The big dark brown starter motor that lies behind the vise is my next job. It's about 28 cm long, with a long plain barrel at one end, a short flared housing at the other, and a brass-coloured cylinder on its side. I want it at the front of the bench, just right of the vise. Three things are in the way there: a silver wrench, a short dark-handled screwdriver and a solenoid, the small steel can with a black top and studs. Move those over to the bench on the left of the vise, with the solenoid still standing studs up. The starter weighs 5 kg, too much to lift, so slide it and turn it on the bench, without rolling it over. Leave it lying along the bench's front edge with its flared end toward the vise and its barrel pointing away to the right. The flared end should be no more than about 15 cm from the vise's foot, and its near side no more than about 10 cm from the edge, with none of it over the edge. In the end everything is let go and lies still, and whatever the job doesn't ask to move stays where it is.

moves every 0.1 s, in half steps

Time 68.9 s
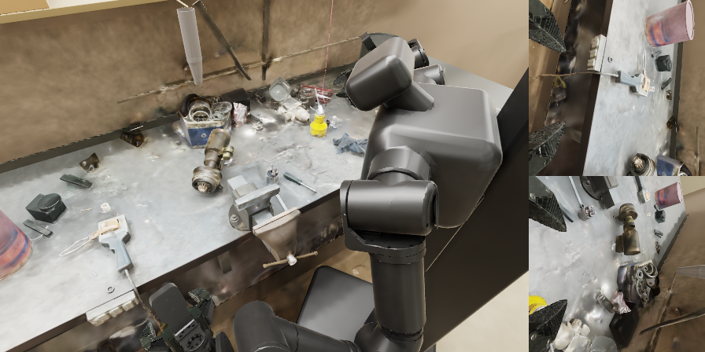C544 R563636507419558503506502600094e645647455 L445672320445559560573499568095e559655289

R494502499500498500500e499500504
R476508495501490498500e497498513
R453514491505480495500e492494527
R432520483507470494500e489490538
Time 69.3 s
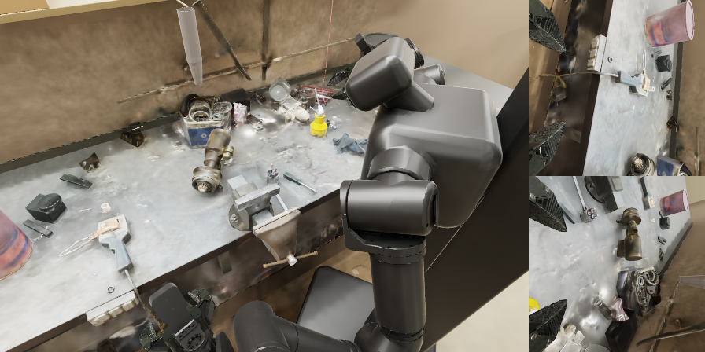C544 R557638505420560497496500600094e644646458 L445672320445559560573499568095e559655289

R415528473509464494500e486486545
R404536461509458494500e484482551
R397544447509454494500e481476558
R399554438508452492500e478472561
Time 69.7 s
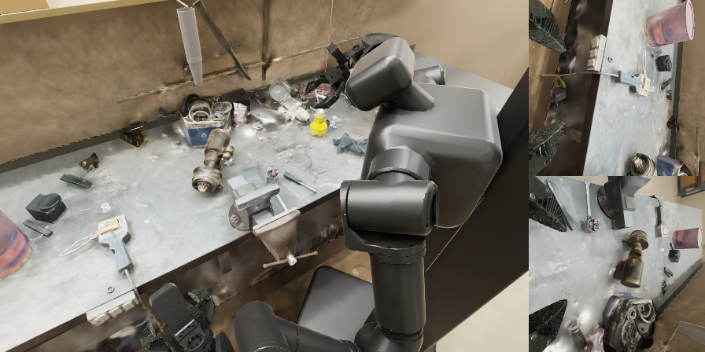C544 R537646497427564478466494594094e641642468 L445672320445559560573499568095e559655289

R408562426508452492500e476468561
R419568419504454493500e477464559
R436576413502458491500e479462557
R454578419502464491500e479462550
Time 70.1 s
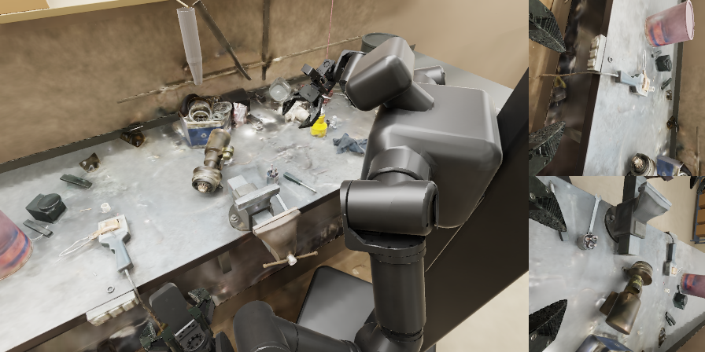C544 R522660480440568459439493579094e637635479 L445672320445559560573499568095e559655289

R471578423500468492500e480462546
R486576433498474490500e483464539
R497570445496480491500e485466532
R503556460496484493500e488472526
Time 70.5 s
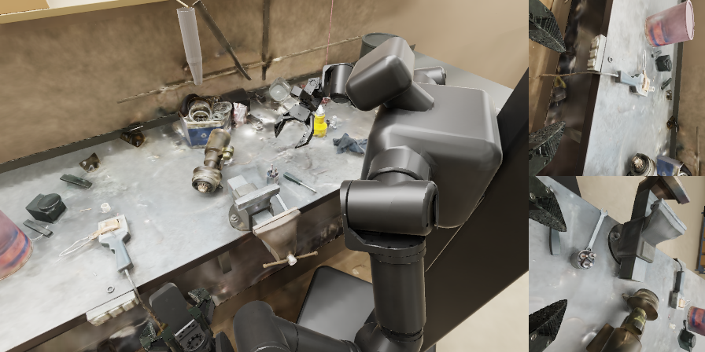C544 R519675467451570448426498567094e634628486 L445672320445559560573499568095e559655289

R508544473499490494500e492478518
R505526486e497486511
R502510493e497494505
R501504498
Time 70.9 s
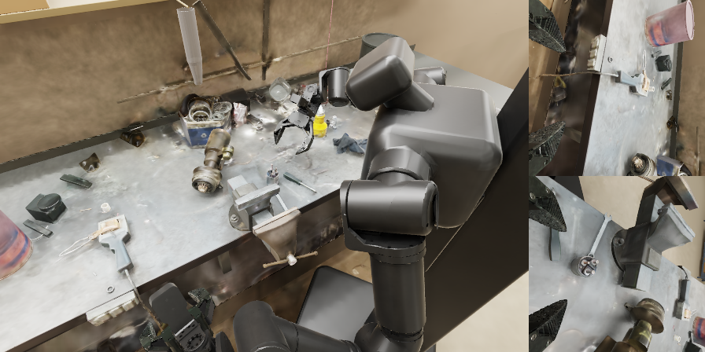C544 R519679464454571446424499564094e633625489 L445672320445559560573499568095e559655289

hold
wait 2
Re498472517
Re497446532
R505504505e494434536
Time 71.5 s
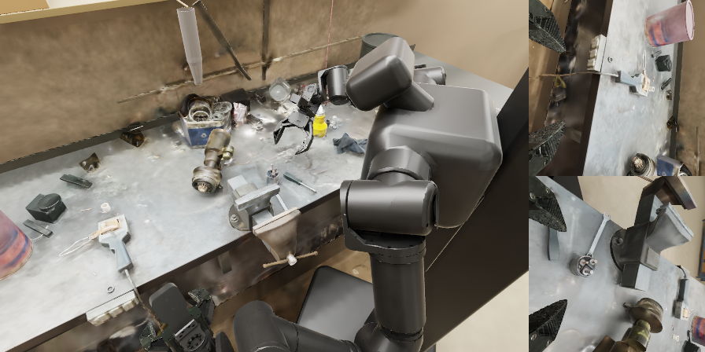C544 R519679464454570446424499564094e633620492 L445672320445559560573499568095e559655289

R505504503e490432535
Re486424534
Re480416536
Re475410535
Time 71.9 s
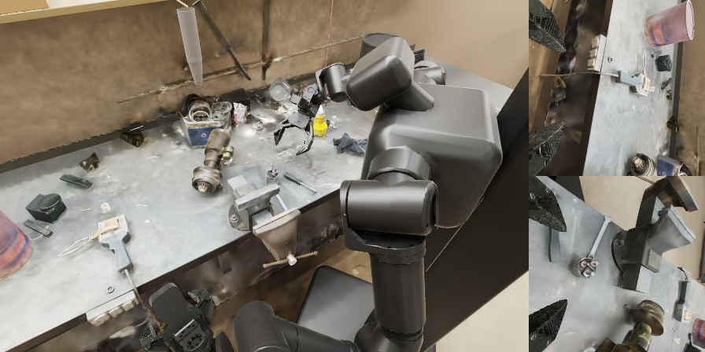C544 R520679464455571446423500564094e631609497 L445672320445559560573499568095e559655289

R499500504e471408532
R498496507e468412528
R497494511e472430521
R496492515e480446513
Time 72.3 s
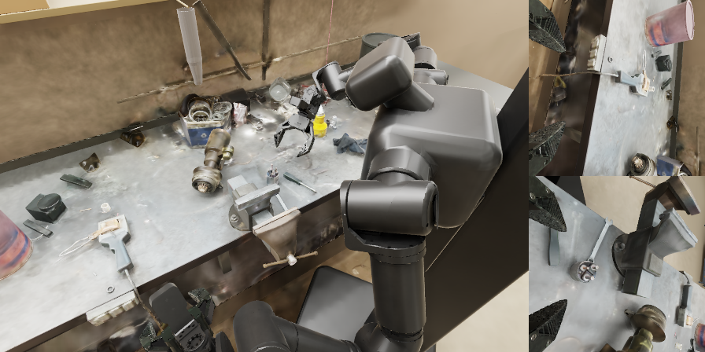C544 R520680462456571445422501562094e627599501 L445672320445559560573499568095e559655289

R494490518e488456509
R498494517e491460506
R505502511e491468506
R504502507e491474504
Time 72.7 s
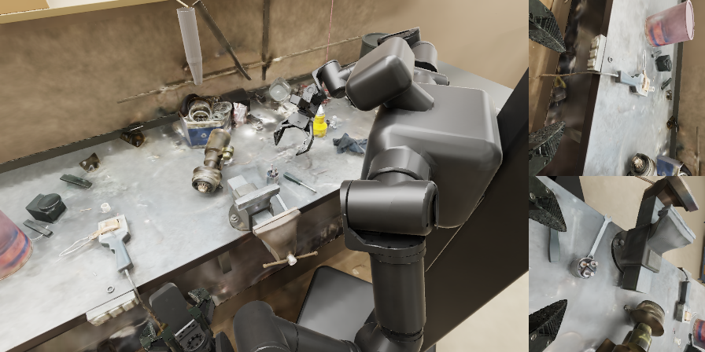C544 R519679463455571446423500564094e626595501 L445672320445559560573499568095e559655289

R501498506e491476504
R497496505e489478505
R499498504e489478505
Re485472506
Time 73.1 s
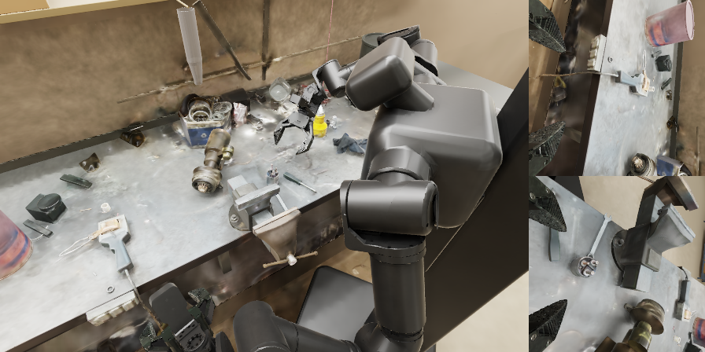C544 R519679464454571446423499564094e626594502 L445672320445559560573499568095e559655289

Re483468506
Re483470506
Re483470506
Re483472506
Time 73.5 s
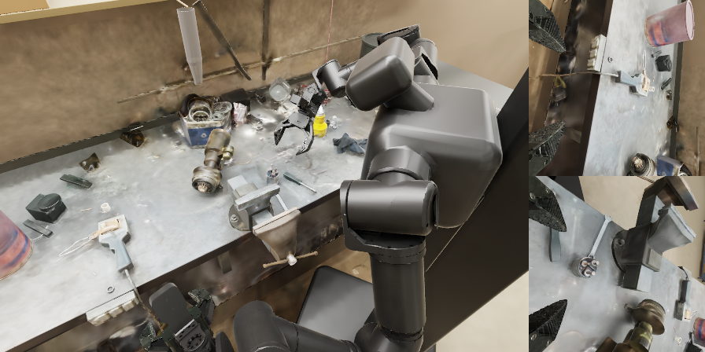C544 R519679464454571446423500564094e626593502 L445672320445559560573499568095e559655289

Re483472506
Re483474506
Re483474506
Re485476506
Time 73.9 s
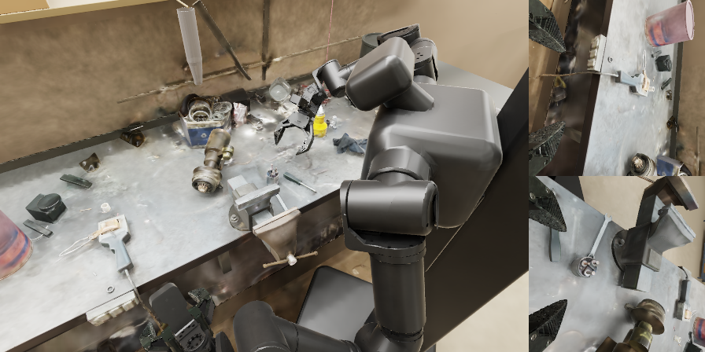C544 R519679464454571446423500564094e626593502 L445672320445559560573499568095e559655289

Re485476506
Re485476506
Re485478506
Re485478506
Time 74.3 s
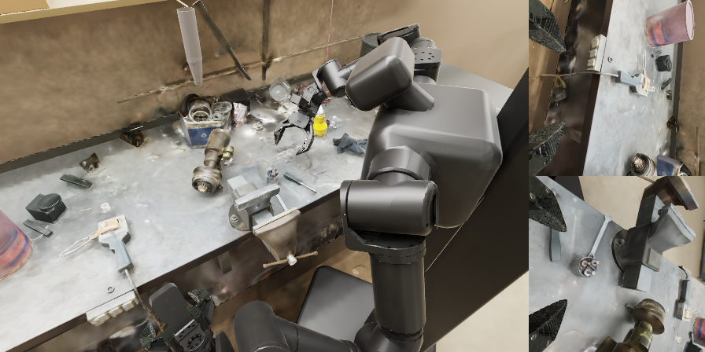C544 R520679464454571446424500564094e625592502 L445672320445559560573499568095e559655289

Re485478506
Re485480506
Re487480505
hold
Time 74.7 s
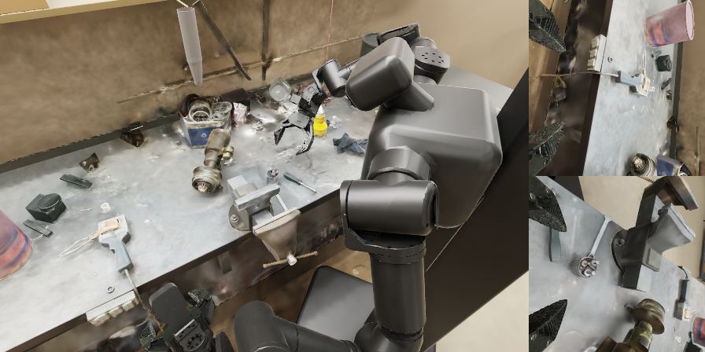C544 R519679464454571446424499564094e625592502 L445672320445559560573499568095e559655289

hold
R502504500
R504504499
R504502499
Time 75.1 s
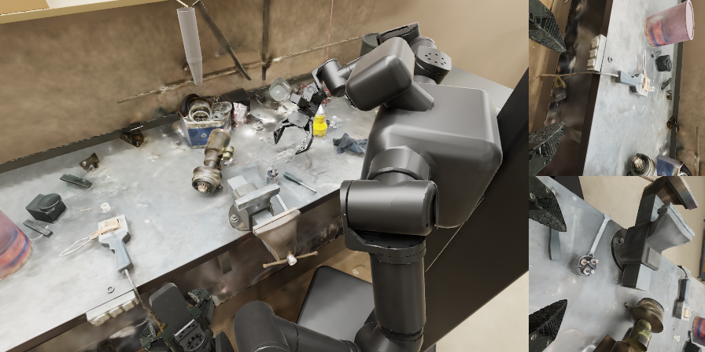C544 R519679464454571446424499564094e625592502 L445672320445559560573499568095e559655289

R503504497
R503504497
hold
hold
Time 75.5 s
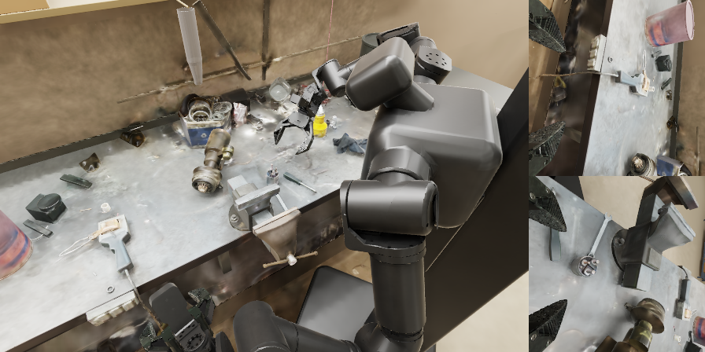C544 R519679464454571446424499565094e624592502 L445672320445559560573499568095e559655289

hold
R491516490500498498495
R483532479500498498495
R476558467500498498485
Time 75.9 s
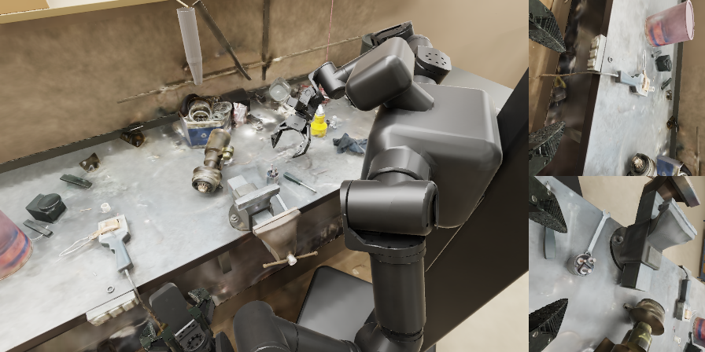C544 R516683462454570446424499564091e618591503 L445672320445559560573499568095e559655289

R471574456499498496487
R475576455499498496486
R480570460499498496491
R488562468501498496494
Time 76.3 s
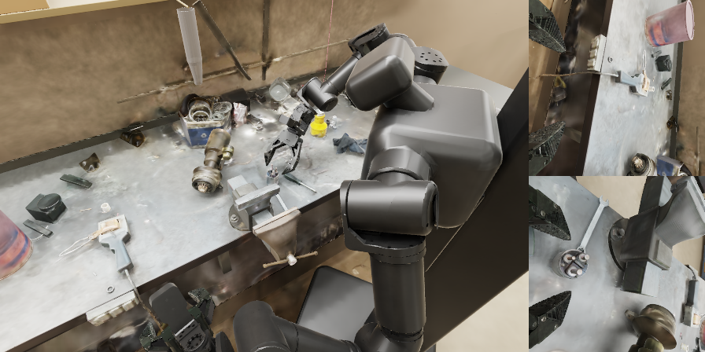C544 R509695454454571446424500564075e603592505 L445672320445559560573499568095e559655289

R489552472
R490538478
R492532483
R496518491500500498460
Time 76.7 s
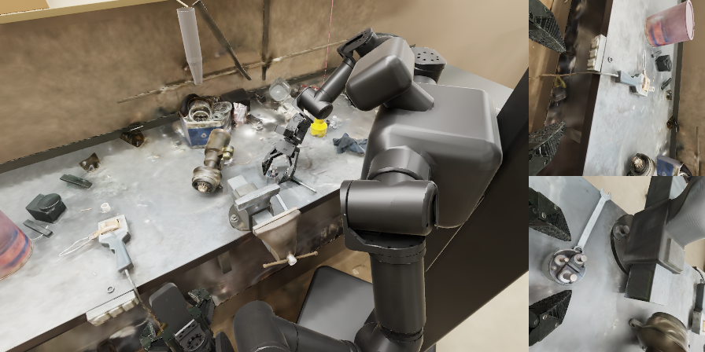C544 R507702451455571446423500564070e595595505 L445672320445559560573499568095e559655289

R501508496500500498460
R500502500500500500466
R502502500500500500483
R502502500500500500484
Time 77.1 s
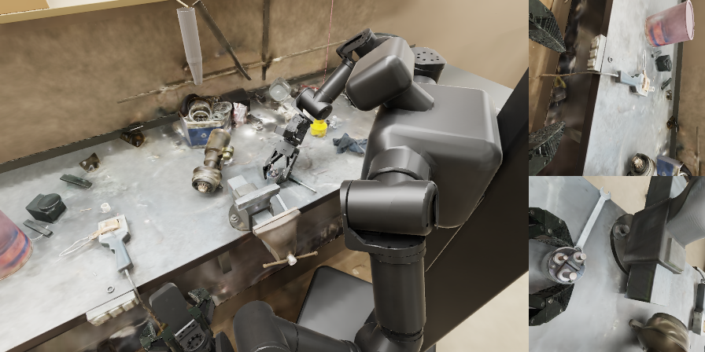C544 R507703450455571446423500564049e595595505 L445672320445559560573499568095e559655289

R502502500500500500484
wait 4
R509478510
R517454519
R504408526
R488372526
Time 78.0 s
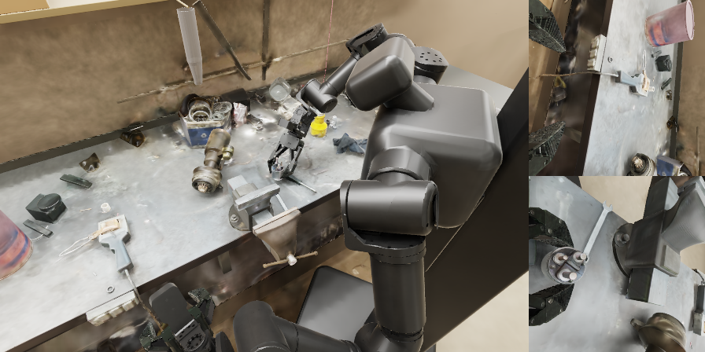C544 R512694454458573446423503564049e602591505 L445672320445559560573499568095e559655289

R448364506500498508490
R416370483500494508490
R396386461500490508490
R389402451499492506490
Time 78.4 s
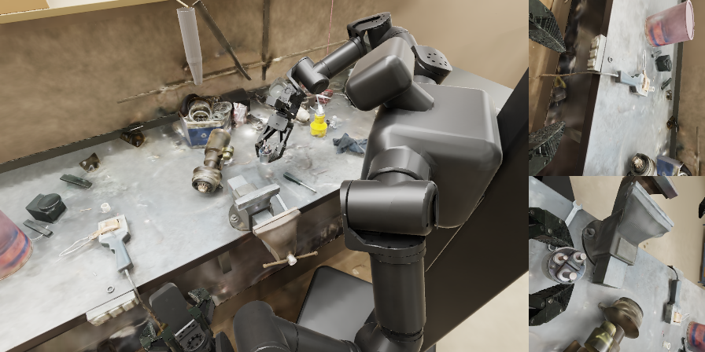C544 R498672450458571444422503562049e597584504 L445672320445559560573499568095e559655289

R389420442501492504490
R389428432503490505490
R393450417501490506490
R399466405501490504490
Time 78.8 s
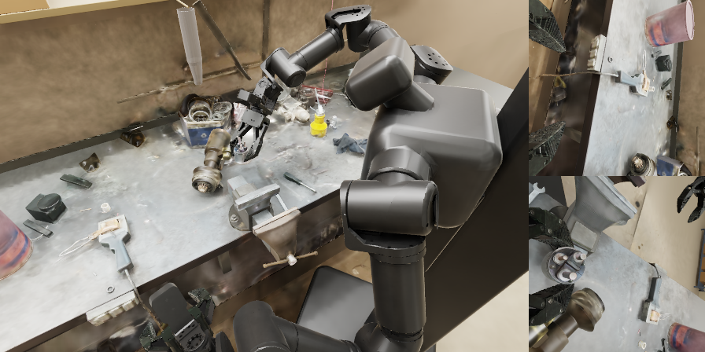C544 R477662436460571442419502558049e576578499 L445672320445559560573499568095e559655289

R414498391500490502490
R422514383500490502490
R440534379499490502490
R448544379499492502490
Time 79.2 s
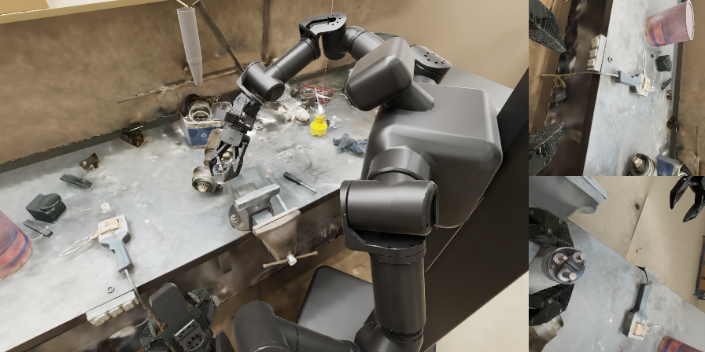C544 R463668415463572441416500554049e555581487 L445672320445559560573499568095e559655289

R454554379498492500490
R456554379498492500490
R456556379498492500490
R456558379497492503490
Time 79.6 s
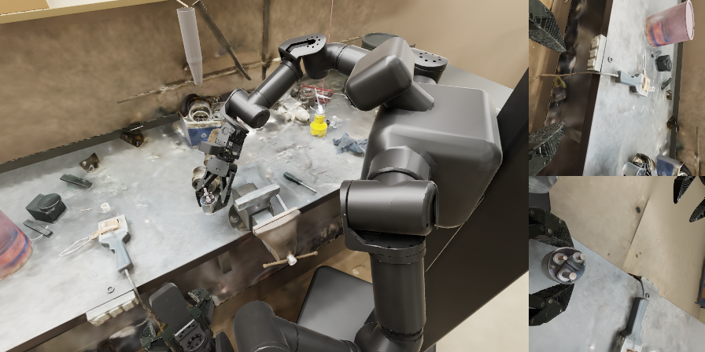C544 R454681393466572440413501550049e541591472 L445672320445559560573499568095e559655289

R466574401497494503490
R478590425
R491582461
R500566482
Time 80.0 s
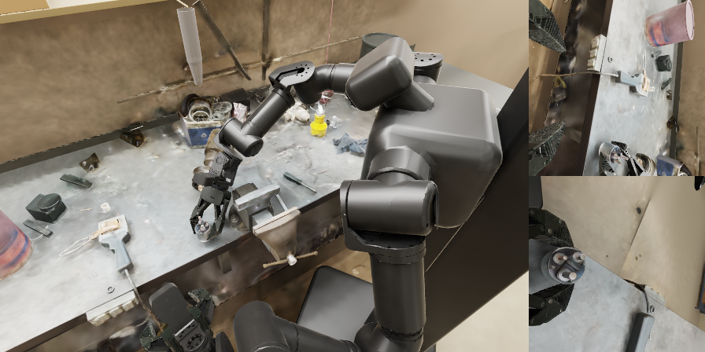C544 R451698382467571438412501548049e535604459 L445672320445559560573499568095e559655289

R497542495
R497530497e508538490
R496508493e505526495
R499502494
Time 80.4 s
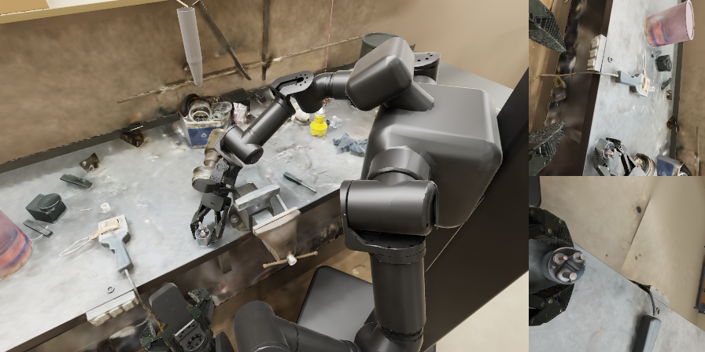C544 R450703381466571438412500548049e536610456 L445672320445559560573499568095e559655289

hold
hold
hold
R500500502500498500518
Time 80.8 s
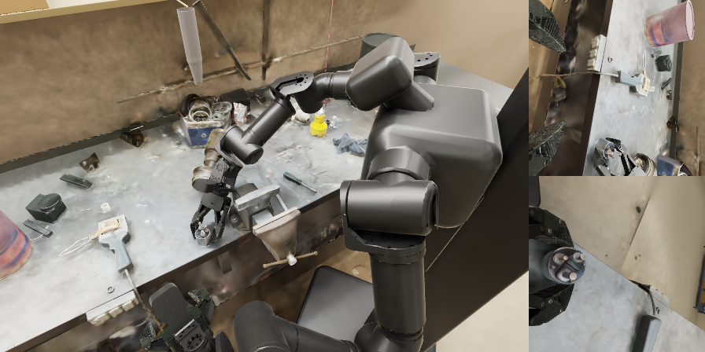C544 R450703381466571438412500548049e536610456 L445672320445559560573499568095e559655289

R500500502500498500518
R500500500500500500515
R500498498500500500507
hold
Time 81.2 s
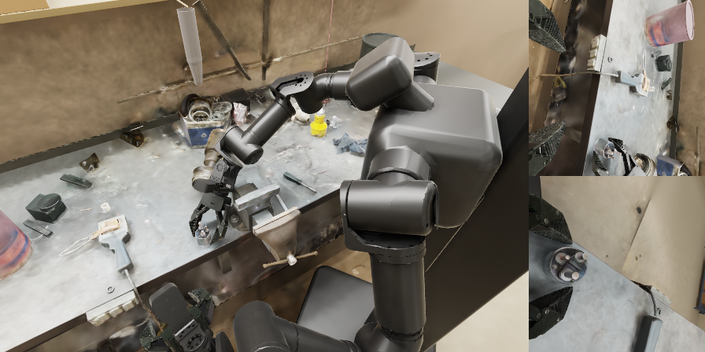C544 R450703381467571438412501548065e536610456 L445672320445559560573499568095e559655289

hold
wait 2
R500472500500494500500
R500444500502490500500
R497402511502484501500
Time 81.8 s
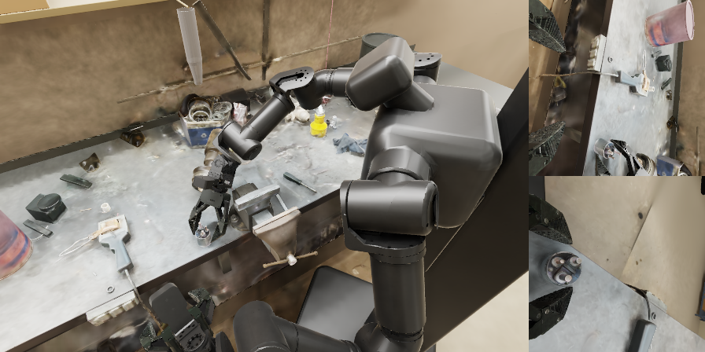C544 R452696381471572436409502542066e536605458 L445672320445559560573499568095e559655289

R498374517502478501500
R504366540503476503500
R513370554503474505500e519430553
R526392582503474503494e532442564
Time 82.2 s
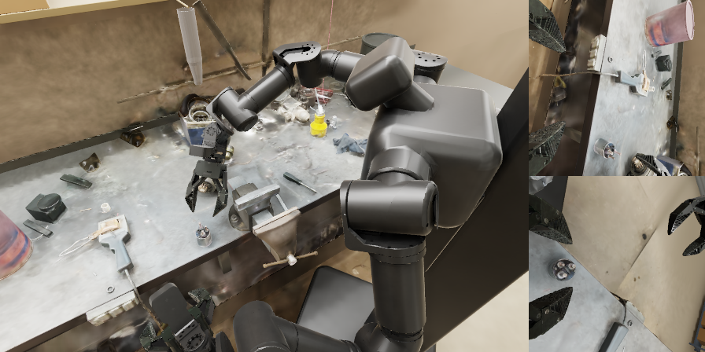C544 R456672388484573433403501524065e538591466 L445672320445559560573499568095e559655289

R537406594500476502494
R546432612503478503491
R551448619503478503493
R562470621504478501491
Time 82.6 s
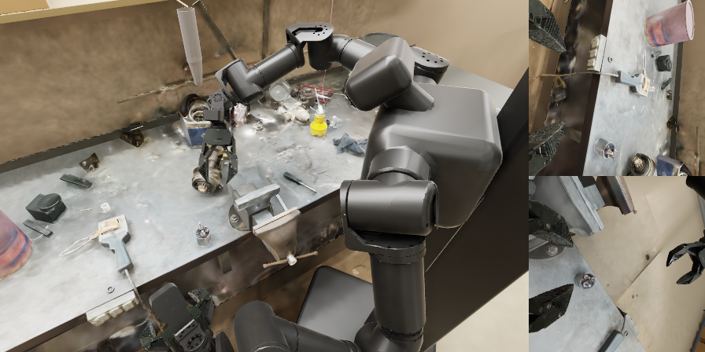C544 R467659409496573432400500505056e547584479 L445672320445559560573499568095e559655289

R568482619504480501493
R580504608502478500490
R587522603502476500493
R594550582502474500490
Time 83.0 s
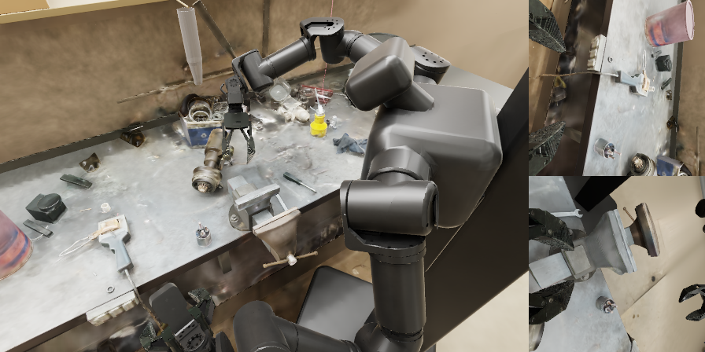C544 R484660430508575434401498486046e557584489 L445672320445559560573499568095e559655289

R598570565502476500493
R602586547501478498490
R602592539501478496493
R594598523501478496492
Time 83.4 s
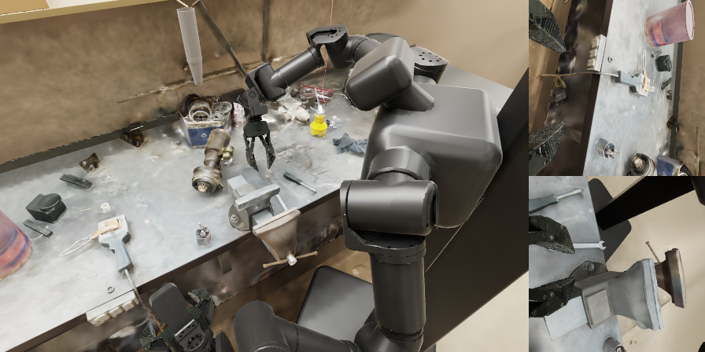C544 R503677439520576438405499468036e564591494 L445672320445559560573499568095e559655289

R587600512501478498495
R558584492501484498500
R534568477501488498500
R513534478500492498500
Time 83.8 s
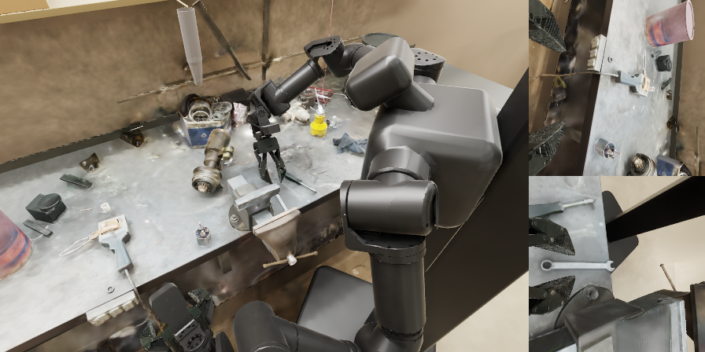C544 R514692437527577442410500457033e564597493 L445672320445559560573499568095e559655289

R506512490
hold
hold
hold
R508518492
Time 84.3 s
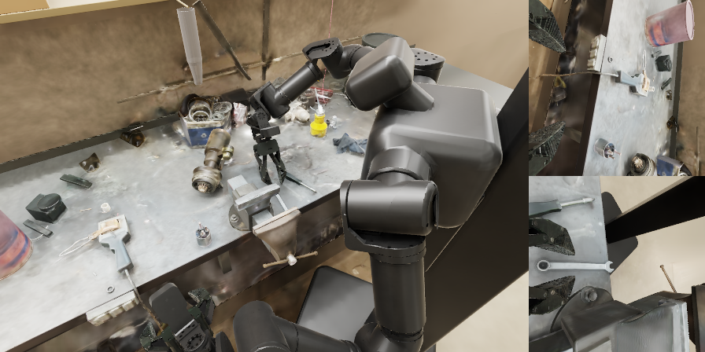C544 R514693436528576442410500457033e563599493 L445672320445559560573499568095e559655289

R512532483500502502500
R517544475
R520546471
R517540477
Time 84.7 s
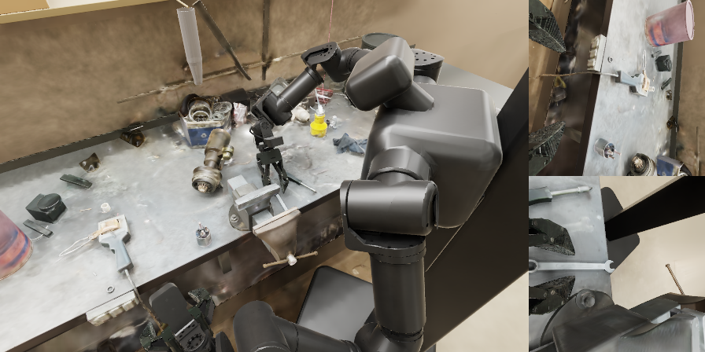C544 R516701432527577442409499458033e562602492 L445672320445559560573499568095e559655289

R512532483
R506520492500500498495
R503512497500500498495
R502506500502500500468
